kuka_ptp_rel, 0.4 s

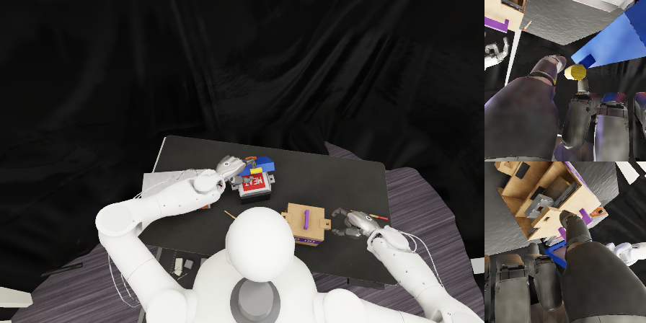R joints 88 -103 -29 110 -81 -6 20, 322 -344 163, 8 59 -80, -99 14 0, 55, tips -47 -66 205, -45 -133 203, -23 -72 106, -6 -78 95, 15 -80 89. L joints 102 -45 -26 103 -79 -19 -14, 501 4 261, 21 -60 -77, 90 -19 39, 32, tips -46 78 199, -43 121 199, -18 76 104, 0 81 93, 21 83 87. Camera 10 32 1243, 48 1 -88, 2 -100 0

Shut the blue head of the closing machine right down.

R: GRIP(57.3)
L: PTP_REL {A1 -6.19, A2 -0.11, A3 -5.78, A4 7.60, A5 -10.81, A6 -9.32, A7 -9.63}
L: GRIP(34.5)
